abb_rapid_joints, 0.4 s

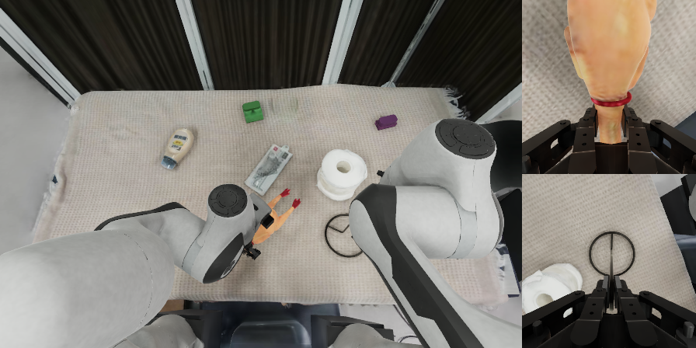R joints 4 -39 -4 -164 -1 123 73, 310 -243 239, -2 2 -100, -90 43 2, 6. L joints -30 -8 -6 -169 -8 157 -32, 253 70 73, -8 1 -100, -67 -74 4, 25. Camera 118 -14 888, 40 4 -92, 4 -100 -3
T_ROB_R: MoveAbsJ [3.9,-39.4,-3.5,-163.8,-1.3,123.4,72.5], vmax, fine, tool0;
T_ROB_R: g_MoveTo 5.6;
T_ROB_L: MoveAbsJ [-29.9,-8.0,-6.2,-169.0,-7.6,157.0,-31.8], vmax, fine, tool0;
T_ROB_L: g_MoveTo 24.9;

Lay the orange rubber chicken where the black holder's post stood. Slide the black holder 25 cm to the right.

T_ROB_R: MoveAbsJ [0.1,-39.8,-7.0,-165.7,-5.7,125.8,67.0], vmax, fine, tool0;
T_ROB_R: g_MoveTo 0.0;
T_ROB_L: MoveAbsJ [-34.3,6.6,-10.7,-161.7,-6.5,164.2,-40.5], vmax, fine, tool0;
T_ROB_L: g_MoveTo 0.0;
